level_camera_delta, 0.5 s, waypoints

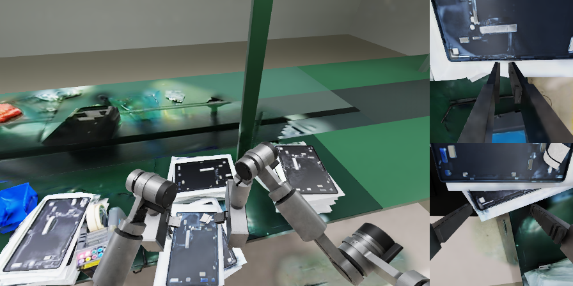R 46 644 299, -7 100 0, 0 0 100, 75. L -148 663 305, 7 99 7, -3 8 -100, 11. Base. Camera 754, 0 66 75, 100 0 0

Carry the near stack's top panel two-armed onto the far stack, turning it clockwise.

R486549503501500500499 L480531495492495500499 B500500500
